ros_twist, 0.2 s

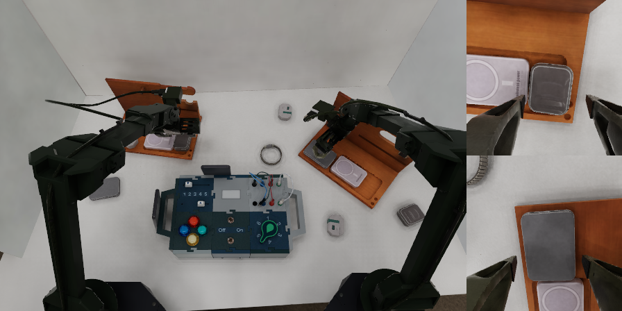R 428 -281 61, 4 13 -99, 66 -74 -7, 68. L 485 165 68, 25 -5 -97, -7 -100 3, 60. Camera -3 -1 871, 46 0 -89, -3 -100 -2

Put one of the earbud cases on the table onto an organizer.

right_twist: {linear: {x: -0.071, y: -0.001, z: 0.004}, angular: {x: 0.12, y: 0.07, z: -0.66}}
right_gripper: {position: 0.068}
left_twist: {linear: {x: 0.005, y: 0.047, z: 0.008}, angular: {x: -0.28, y: 0.05, z: 0.71}}
left_gripper: {position: 0.064}
